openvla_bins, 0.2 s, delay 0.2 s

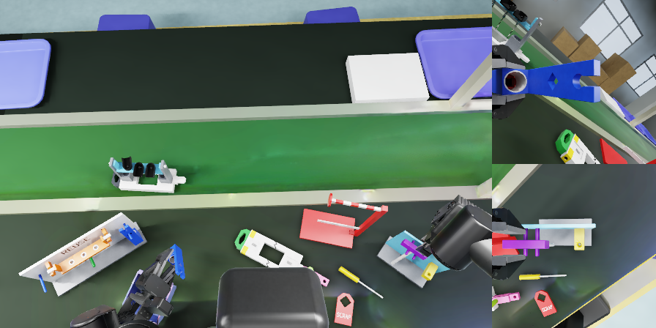R 475 216 1018, -7 48 88, -61 68 -41, 27. L -214 271 1125, 46 -72 52, 61 69 40, 29. Camera 1252, -2 -38 -92

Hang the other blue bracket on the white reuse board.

128 128 128 128 128 128 66 106 134 117 134 124 122 0
